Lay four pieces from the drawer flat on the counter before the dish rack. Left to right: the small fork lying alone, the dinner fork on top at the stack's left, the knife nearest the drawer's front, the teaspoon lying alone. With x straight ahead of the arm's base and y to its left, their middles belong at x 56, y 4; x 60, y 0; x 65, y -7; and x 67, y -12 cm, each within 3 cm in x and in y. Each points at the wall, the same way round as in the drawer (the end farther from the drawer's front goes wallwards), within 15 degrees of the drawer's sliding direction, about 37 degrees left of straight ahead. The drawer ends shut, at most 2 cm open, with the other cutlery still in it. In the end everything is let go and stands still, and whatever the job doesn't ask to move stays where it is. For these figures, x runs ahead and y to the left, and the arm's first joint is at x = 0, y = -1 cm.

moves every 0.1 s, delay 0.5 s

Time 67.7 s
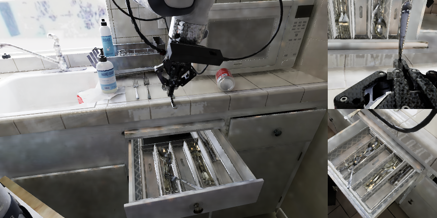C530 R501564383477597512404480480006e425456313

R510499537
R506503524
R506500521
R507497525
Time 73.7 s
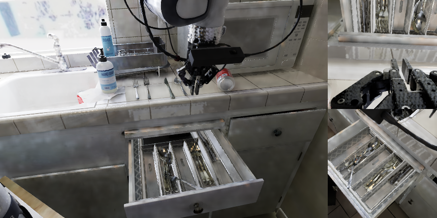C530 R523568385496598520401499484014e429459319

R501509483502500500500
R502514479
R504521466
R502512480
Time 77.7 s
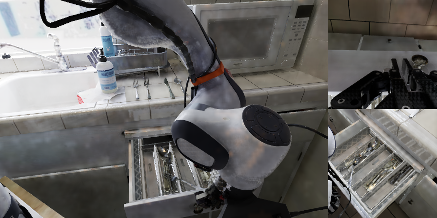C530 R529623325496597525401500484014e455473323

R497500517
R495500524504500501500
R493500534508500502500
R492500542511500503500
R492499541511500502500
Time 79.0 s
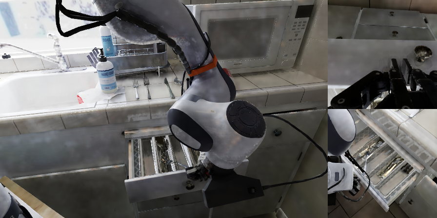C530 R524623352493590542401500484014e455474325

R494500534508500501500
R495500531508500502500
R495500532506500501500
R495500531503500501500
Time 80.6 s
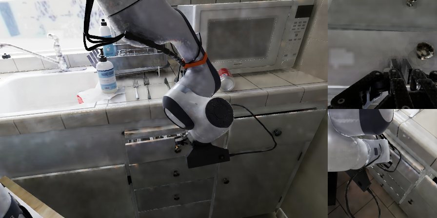C530 R518622391490579561401500484014e456479332

R504477463499499500540
R505472459500500500540
R504475465501500501533
R499491486500499501524
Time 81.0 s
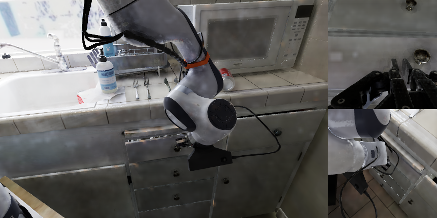C530 R520621384490578561401500485014e456477329

R497500498499499501514
R498502502499500500505
hold
hold
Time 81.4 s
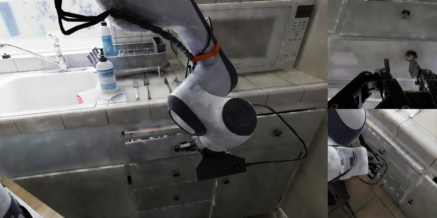C530 R522612371491578561401501485041e453472323

hold
hold
hold
hold
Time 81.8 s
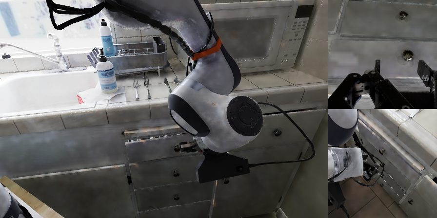C530 R522611369490579561401500484060e452470321

hold
hold
hold
hold
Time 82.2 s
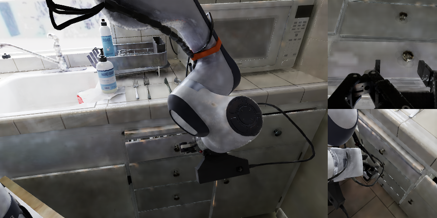C530 R522611369490579561401500484060e452470321

hold
hold
hold
hold
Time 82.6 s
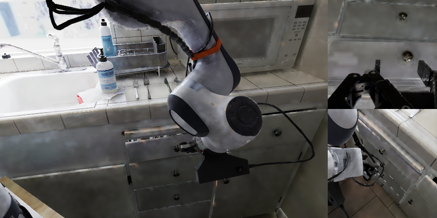C530 R522611369490579561401500484060e452470321

done
